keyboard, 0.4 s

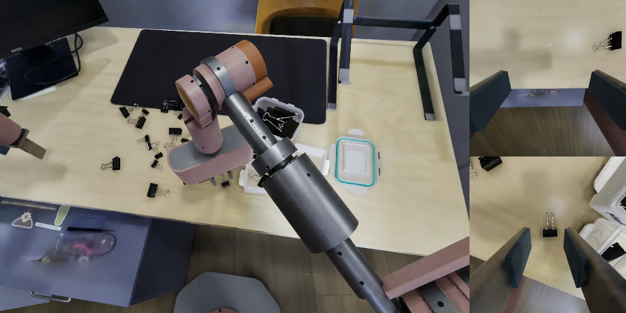R -64 521 181, -1 100 2, 93 0 36, 32. L -477 441 221, 0 100 -1, 99 0 -14, 78. Camera 569, -6 91 40, 100 6 0

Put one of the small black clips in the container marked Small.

R> d1 r1 s3 x1
